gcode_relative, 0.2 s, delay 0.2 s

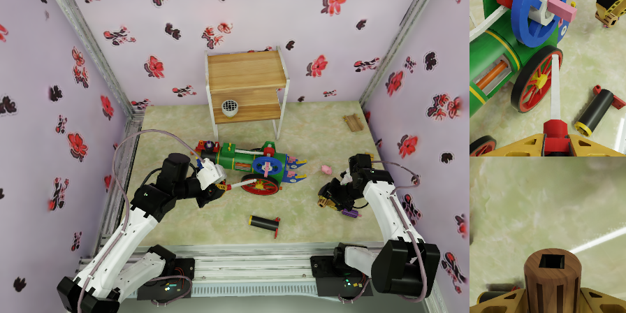R 206 -267 108, 15 36 -92, -58 -72 -38, 29. L 203 93 254, 32 -77 -55, -92 -39 2, 14. Camera -129 44 961, 53 1 -85, -1 -100 -2

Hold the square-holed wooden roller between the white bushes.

T1 G91 G1 X22.7 Y5.1 Z16.2 A3.6 B-3.2 C4.8 S0.0
T2 G91 G1 X0.0 Y0.0 Z0.0 A0.0 B0.0 C0.0 S0.0
